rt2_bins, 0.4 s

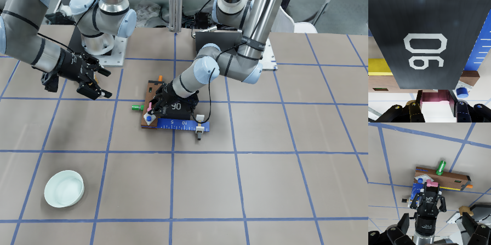R 409 -209 217, -13 66 -74, -98 -19 0, 87. L 384 -89 54, -6 -63 -78, 100 -6 -3, 45. Camera 891 -2 803, -51 5 -86, 1 100 5

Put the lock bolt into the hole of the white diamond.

0 128 128 128 128 128 128 1 127 128 127 128 128 128 86
